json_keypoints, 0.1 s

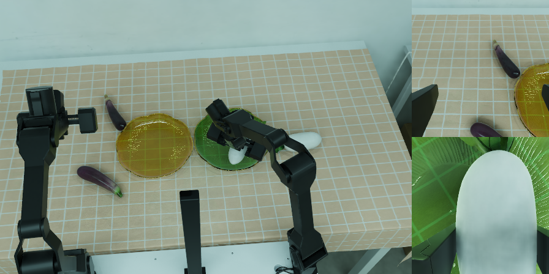R 388 -175 44, 33 -22 -91, -55 -83 0, 52. L 351 307 309, 76 0 -65, 0 -100 -1, 86. Camera -380 2 1250, 56 -5 -83, -9 -100 0
{"right": {"points": [347.6, -148.3, 154.1, 407.5, -145.4, 44.1, 368.1, -205.1, 44.4]}, "left": {"points": [260.5, 307.0, 387.8, 351.1, 254.2, 309.1, 351.5, 360.2, 309.7]}}

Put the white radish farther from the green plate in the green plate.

{"right": {"points": [346.9, -148.7, 150.2, 403.6, -150.6, 40.4, 371.0, -199.8, 40.3]}, "left": {"points": [260.5, 307.0, 387.9, 351.2, 254.2, 309.2, 351.5, 360.2, 309.8]}}
